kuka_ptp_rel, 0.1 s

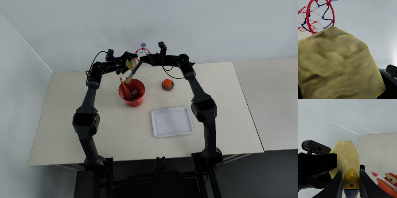R joints 9 129 -126 74 56 -17, 522 25 340, 34 91 -24, 35 -35 -87, 20. L joints -8 113 -109 -59 51 -8, 526 90 323, 54 -73 -42, 8 -45 89, 85. Camera -118 12 1071, 47 -1 -88, -5 -100 -2

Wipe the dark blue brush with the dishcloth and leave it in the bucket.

R: GRIP(10.3)
L: PTP_REL {A1 -0.54, A2 -1.03, A3 1.68, A4 -0.33, A5 -0.91, A6 0.52}
L: GRIP(70.3)
